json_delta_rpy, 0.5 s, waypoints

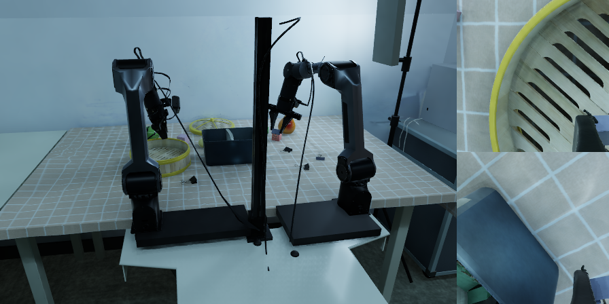R 373 -172 119, 1 23 -97, -59 -78 -19, 32. L 390 253 120, 23 -22 -95, -97 2 -24, 31. Camera -801 186 565, 90 -13 -41, -14 -99 0

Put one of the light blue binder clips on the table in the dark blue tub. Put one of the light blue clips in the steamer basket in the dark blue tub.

{"right": {"position": {"x": 5.7, "y": 25.9, "z": 23.8}, "rotation": {"roll": -1.8, "pitch": -2.3, "yaw": -9.2}, "grip": 0.22}, "left": {"position": {"x": 0.5, "y": -0.5, "z": 1.2}, "rotation": {"roll": -0.2, "pitch": -0.3, "yaw": 0.1}, "grip": 0.21}}
